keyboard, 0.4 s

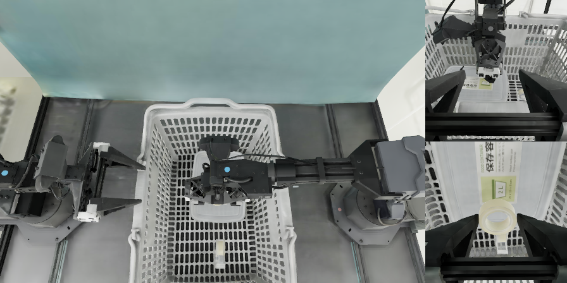R 25 699 143, 2 100 -1, 100 -2 -3, 42. L -149 541 140, 98 20 -1, 0 -4 -100, 64. Camera 840, 2 92 40, 100 -2 0

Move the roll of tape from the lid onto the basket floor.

R> a25 f2 s53 x7 L> d16 r8 s4 e1 j10
